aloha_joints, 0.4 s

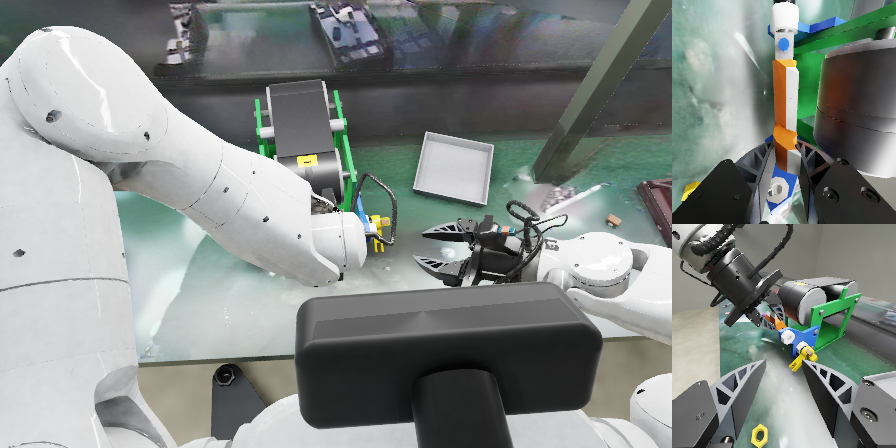R joints -56 -13 12 -109 51 -12 18, 360 -127 170, 42 81 -41, 89 -46 0, 46. L joints -16 -80 53 -110 87 -29 -36, 425 22 136, 55 -12 -83, 84 9 54, 23. Camera 11 48 872, 50 -3 -87, -5 -100 0
[-0.283, -1.401, 0.926, -1.928, 1.511, -0.511, -0.622, 0.25, -0.981, -0.222, 0.215, -1.901, 0.898, -0.209, 0.323, 0.51]

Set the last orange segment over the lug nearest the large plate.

[-0.263, -1.409, 0.936, -1.898, 1.525, -0.503, -0.611, 0.00, -0.981, -0.222, 0.215, -1.901, 0.898, -0.209, 0.323, 0.52]
